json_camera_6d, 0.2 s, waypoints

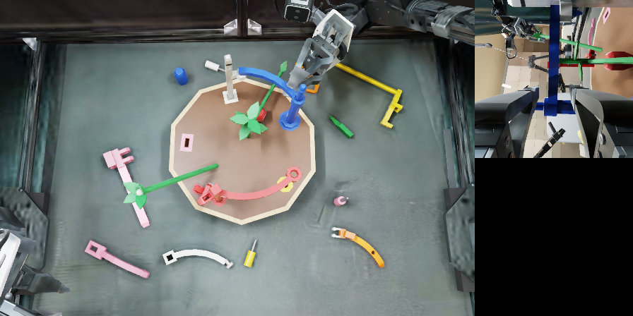R 88 -118 603, -71 69 -17, -1 23 97, 32. L -236 188 480, 47 37 80, 36 -91 21, 24. Camera 718, -1 -22 -98
{"right": {"position": [0.088, -0.118, 0.603], "rotation": [-0.707, -0.691, 0.153, -0.010, 0.226, 0.974], "gripper": 0.032}, "left": {"position": [-0.236, 0.188, 0.480], "rotation": [-0.803, -0.192, 0.564, 0.365, -0.907, 0.211], "gripper": 0.024}}

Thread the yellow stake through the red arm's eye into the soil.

{"right": {"position": [0.108, -0.141, 0.603], "rotation": [-0.699, -0.699, 0.150, -0.011, 0.221, 0.975], "gripper": 0.033}, "left": {"position": [-0.236, 0.188, 0.480], "rotation": [-0.803, -0.192, 0.564, 0.365, -0.907, 0.211], "gripper": 0.024}}
